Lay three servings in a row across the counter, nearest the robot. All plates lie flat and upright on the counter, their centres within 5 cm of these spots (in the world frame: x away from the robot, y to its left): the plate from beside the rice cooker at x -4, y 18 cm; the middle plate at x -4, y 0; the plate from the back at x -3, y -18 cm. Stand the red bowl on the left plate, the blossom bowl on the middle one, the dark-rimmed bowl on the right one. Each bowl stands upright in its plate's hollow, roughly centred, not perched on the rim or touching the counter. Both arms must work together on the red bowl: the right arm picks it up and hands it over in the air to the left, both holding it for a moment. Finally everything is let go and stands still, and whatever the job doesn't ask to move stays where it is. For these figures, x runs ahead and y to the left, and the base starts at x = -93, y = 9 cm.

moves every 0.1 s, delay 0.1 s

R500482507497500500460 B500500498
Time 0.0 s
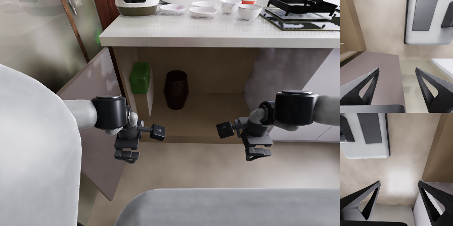C545 R563613318502600499501501600089e615524265 L468615317499600499501499400089e415526266

R500464514495500500460 L502501499
R500448524495499500460 L502501499
R499446523494499501472 L502501499
R499445522493499501488e488473505 L502501499
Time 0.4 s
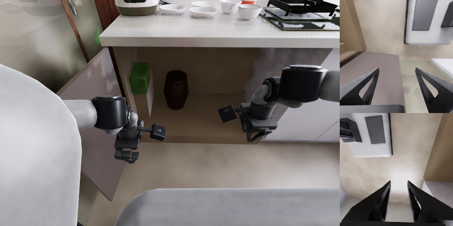C545 R563599323502599490502510599034e614519266 L468615317499600499501499400089e415526266

R498445522494499501500e486473507 L502501499
R498443523494499500500
R497444521493499501500
R497444521494499501500
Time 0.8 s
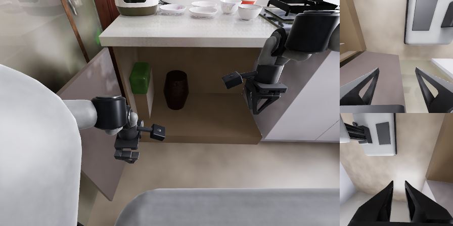C545 R563578331501598479503521598026e608509269 L468615317499600499501499400089e415526266

R497445519494498501500e464454502
R497444517495498500500
R497437519498498499500
R494439515
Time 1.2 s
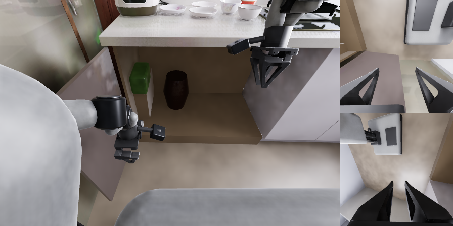C545 R564559338498594467502533594026e594494271 L468615317499600499501499400089e415526266

R494446511501498498500
R493452507e418464495
R495450510501498497500e430467499
R491444509506496497500 L500498500
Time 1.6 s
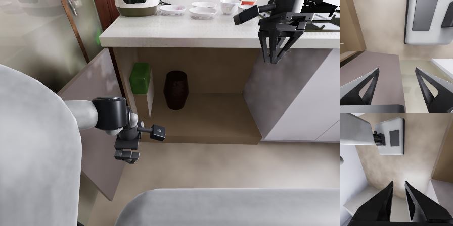C545 R565544341497593464503536593026e568479269 L468616318499600499501499400089e415526266

R491461505501496499500 L501496499
R497468501500498500500 L501498500
R502479500496500500500
R501471499497500500500 L501503498
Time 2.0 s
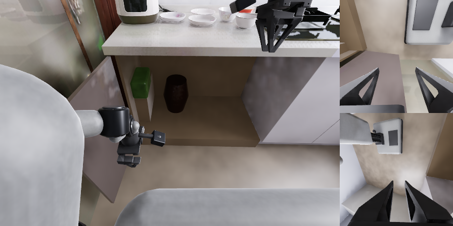C546 R558538347499595468501532595026e555477272 L464623322498600500502500400089e411530272

R501464499501500500500 L501503499
R501470499498499500500 L501503499
R502467499 L501504499
R502463498501500500500 L501505499
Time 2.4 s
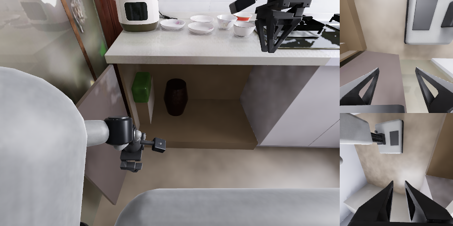C545 R563540346499595468502532595026e559478271 L469634321498600499500499400089e416538274

R502470499498500500500 L500504499
R501466499 L500503500
R502463498501500500500 L500503500
R502470499498500500500 L501504500
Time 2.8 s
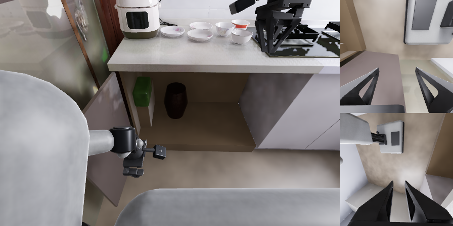C545 R561540346499595468501532595026e558478272 L467644320498600499500499400089e416545275

R501468499499500500500 L501504500
R502477499497500500500 L500504501
R502470499 L500504500
R502464498500499500500 L500504499
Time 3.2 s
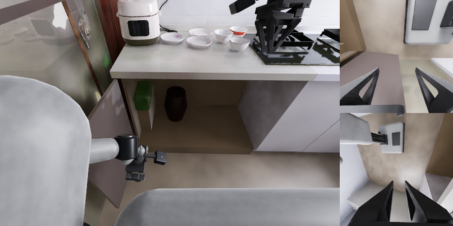C546 R564541344499595467501533594026e561479270 L470655318498600499501499400089e421552274

R501470499498499500500 L501504499
R501466499 L500504500
R502463498501500500500 L500505499
R502471499498500500500 L500504499
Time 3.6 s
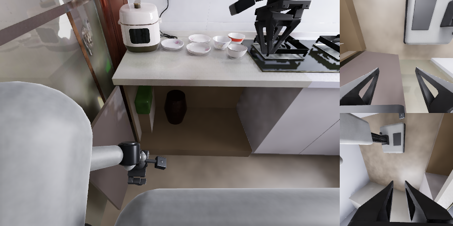C546 R562540346499595467501533595026e559478272 L468664320498600499501499400089e421558277

R502467499 L501504499
R502463498501500500500 L501504499
R502471499498500500500 L500504499
R501467499 L500504498
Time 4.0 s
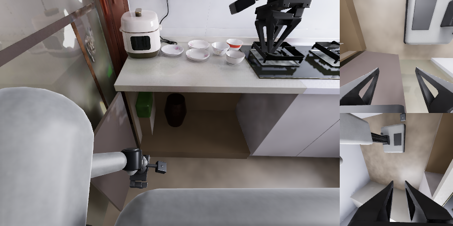C546 R563541344499595468502532595026e559479270 L469675319498600499500499400089e425566276

R502477499 L500504499
R502486499 L501505498
R502494499e500497498 L501505498
R501498499e500503496 L499507500
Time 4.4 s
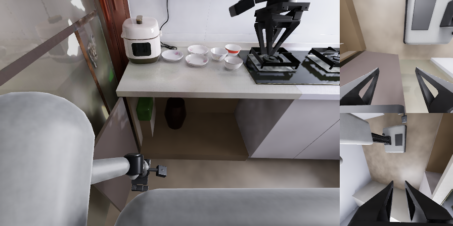C545 R561543345499594467501533594026e559481271 L468684319498600499501499400089e427572275

Re500505496 L497508500
Re500505496 L499506500
Re499505496 L501503500
Re499505496
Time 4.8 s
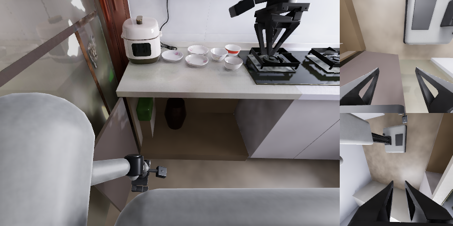C545 R561544345499594466501534594026e559481271 L467686318498600499501499400089e428574275

Re499505496
Re499505496
Re499505496
Re500505496
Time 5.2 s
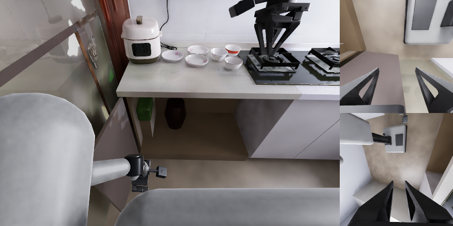C545 R561544345499594466501534594026e559481271 L467686319498600499501499400089e427573275

Re500505496
L496494504e497495501
L485478516501501500500e489481502
L472453530503502499500e479460503
L458425543504503499500e471438501
L453402546506504500500e470422494
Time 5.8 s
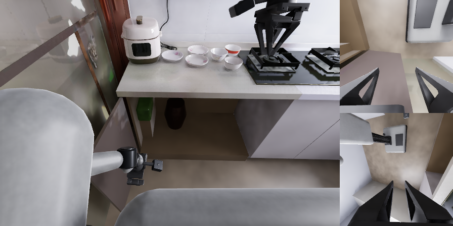C545 R561544345499594466501534594026e559481271 L462675326500600501498501400089e423564275

L455385539506505500500e473412483
L463375527507505500500e480409470
L472373513507506500500e488413457
L482378499507506500500e496422447
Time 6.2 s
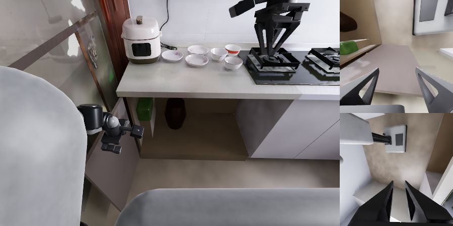C545 R562544345499594466501534594026e559481271 L447630340503599511490511401089e414532267

L490392487506506501500e503436443
L497411480505505501500e508451445
L502435479504504501500e508467455
L503462484e506482470
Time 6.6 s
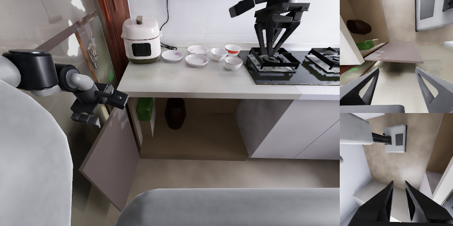C545 R562544345499594466501534594026e559481271 L444589337503598521481521404089e414509248

L502487489e502493487
L502498493
L504502493
L503501495
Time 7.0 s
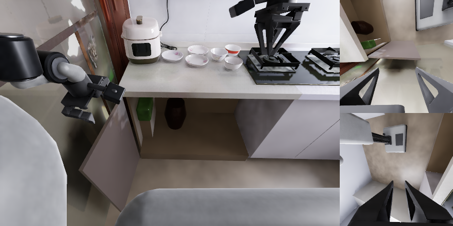C545 R562544345499594466501534594026e559481271 L444583335503597522481523405089e416505242

L503501495
L502500497
L501500498
hold
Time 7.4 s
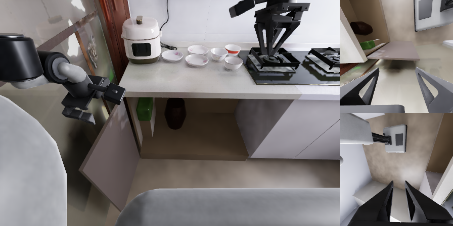C545 R562544345499594466501534594026e559481272 L445583334503598521480521404089e416505242

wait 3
B505499499
B510498499
B515497499
B518496499
B518496499
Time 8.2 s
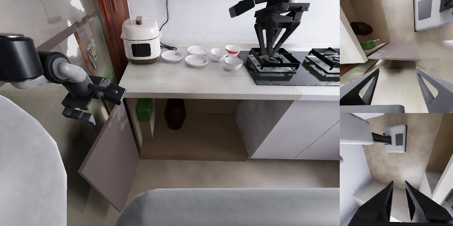C545 R562544345499594466501534594026e559481272 L445583334503598521480521404089e416505242

B518495499
B518495499
B519495500
B519495500
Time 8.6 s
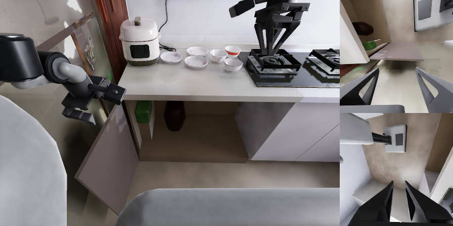C545 R563545348499594466501534594026e560482275 L447584336503598521480521404089e418506245

B519496499
B519496499
B518496499
B518495499
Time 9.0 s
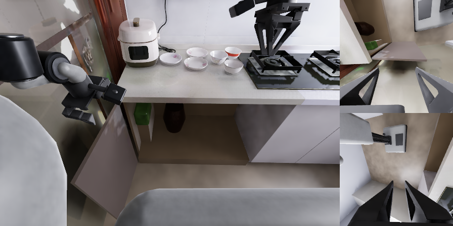C546 R565540346499594466501534594026e561477273 L448580335504598521480521404089e419501244

B518495499
B518495499
B519495500
B519495500
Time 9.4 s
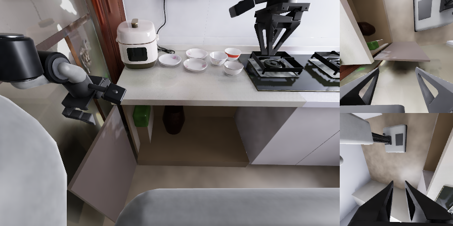C547 R562546343499594466501534594026e559483270 L446585332504598521480521404089e416507241

B519495499
B519495499
B518496499
B518496499
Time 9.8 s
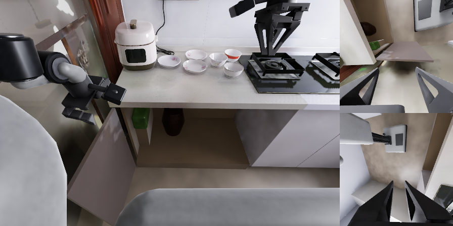C545 R563544345499594466501534594026e561481272 L447583334503598521481521404089e418505242

B518496499
B518495499
B519495499
B519495499
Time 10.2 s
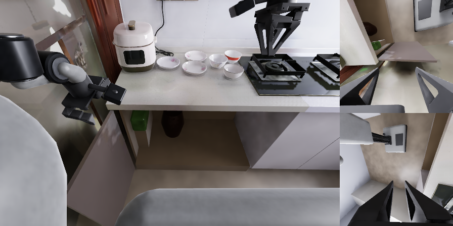C546 R563545344499594466501534594026e559482271 L446584333504598521480521404089e416506242

B519495500
B519495500
B518495499
B518495499
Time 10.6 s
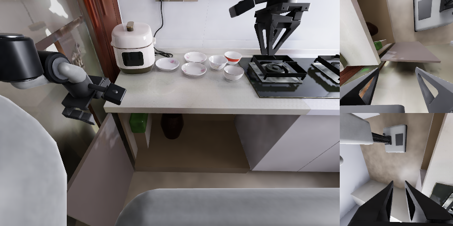C545 R562543346499594466501534594026e559481273 L445583335503598521481521404089e416504243

B518496499
B518496499
B519496499
B519495499
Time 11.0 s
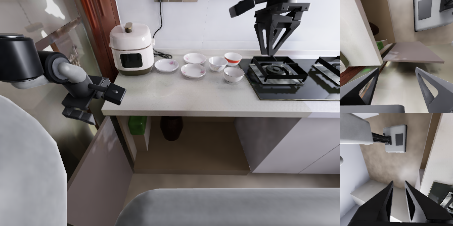C546 R562541345499594466501534594026e559479272 L445581334503598521480521404089e416502242

B519495500
B519495499
B518495499
B518495499
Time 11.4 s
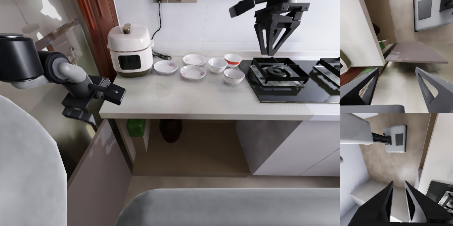C546 R564549348499594466501534594026e561486275 L447588337503598521480521404089e418510245

B518495499
B519495500
B519496500
B519496499
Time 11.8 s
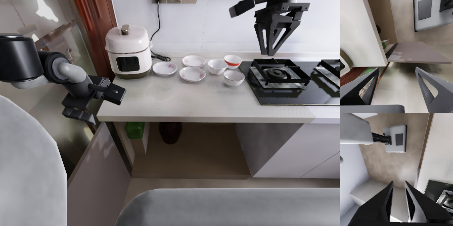C545 R562541343499594466500534594026e559478270 L445580332503598521481521404089e417502240

B518496499
B518495499
B518495499
B519495499
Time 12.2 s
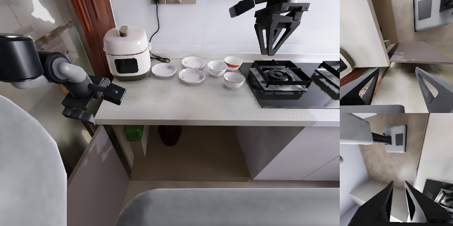C545 R563542346499594466501534594026e560480273 L447582335503598521480521404089e418503244

B519495500
B519495500
B519495499
B518495499
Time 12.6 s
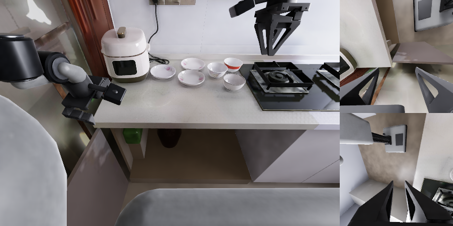C546 R562543344499594466501534594026e559480270 L445583333504598521480521404089e416504241

B518496499
B518496499
B518496499
B519495499
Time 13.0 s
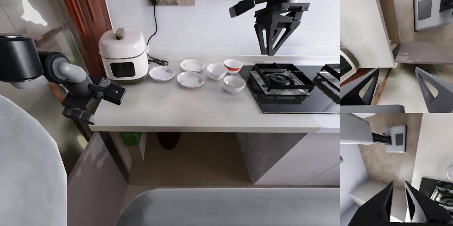C546 R558542345500594466500534594026e556479272 L441581332503598521481521404089e413503240

B519495500
B519495500
B519495499
B518495499
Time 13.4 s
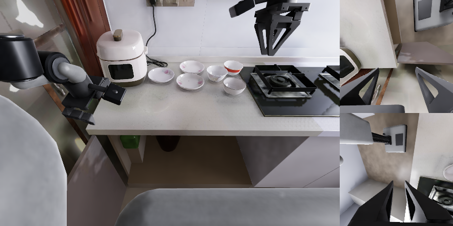C545 R563546347499594466501534594026e560483274 L446585336504598521480521404089e417507244

B518495499
B518496499
B518496499
B519496499
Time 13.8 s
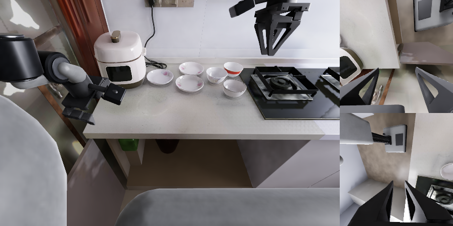C545 R563543346499594466502534594026e560480273 L447582336504598521480521404089e417504244

B519495499
B519495499
B519495500
B518495500
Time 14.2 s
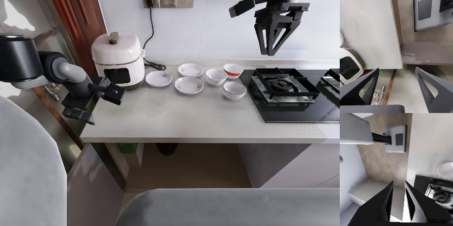C545 R563545347500594466500534594026e561482274 L447584335503598521481521404089e418506243

B518495499
B518495499
B518496499
B519496499
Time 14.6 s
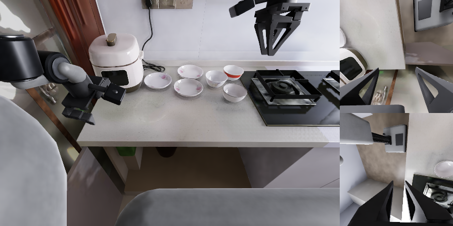C545 R564544344499594466501534594026e561481271 L447583334504598521480521404089e418505242

B519496499
B519495499
B519495500
B518495499
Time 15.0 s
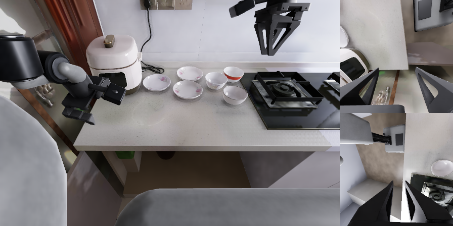C545 R560546347499594466501534594026e557483274 L444585336503598521480521404089e414507244

B518495499
B518495499
B519495499
B519495499
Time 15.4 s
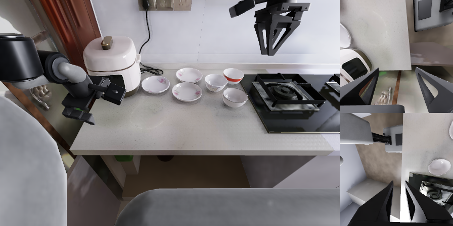C545 R563544345499594466500534594026e560481272 L446583333503598521481521404089e417505241

B519496499
B519496499
B518496500
B518495500
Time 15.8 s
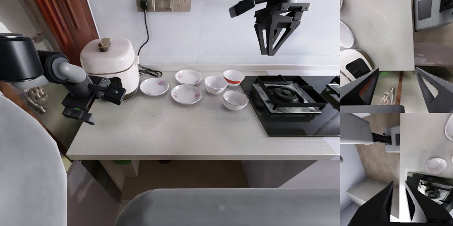C546 R564543343499594466501534594026e561480270 L447582332503598521480521404089e418504240

B518495499
B518495499
B519495499
B519495499
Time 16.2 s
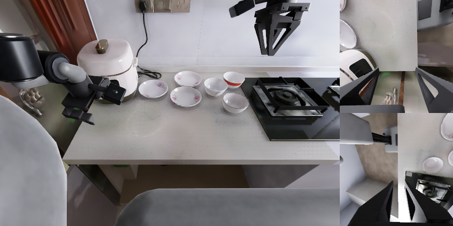C546 R562540342499594466501534594026e559477269 L446579331504598521480521404089e416501239

B519495499
B519496499
B518496499
B518496499
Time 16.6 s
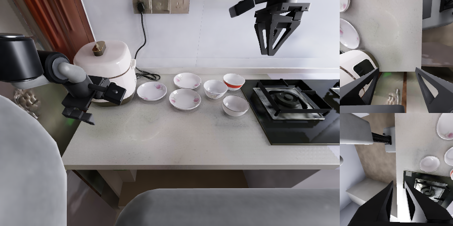C546 R558545347499594466502534594026e554482274 L441584337504598521480521404089e411506245

B518495500
B519495500
B514496499
B509497500
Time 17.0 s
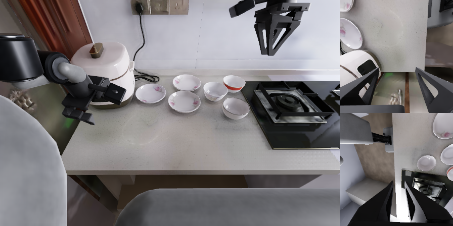C546 R562544347500594466500534594026e560482273 L446584335503598521481521404089e417505242

hold
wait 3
R500503500499499500500e501500501
R499513498498498501500e504502504
R498527496495496502500e510506509
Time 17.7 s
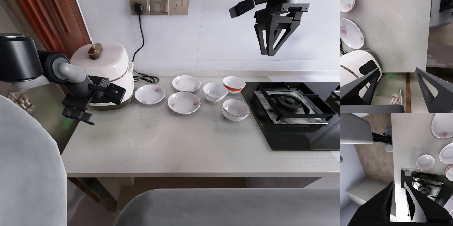C545 R559542346500594465500535594026e557479274 L442581334503598521481521404089e414503242

R495541494493494504500e516509514
R494552491492492505500e522514517
R492558487492490506500e526517519
R487560486492488507500e529521520
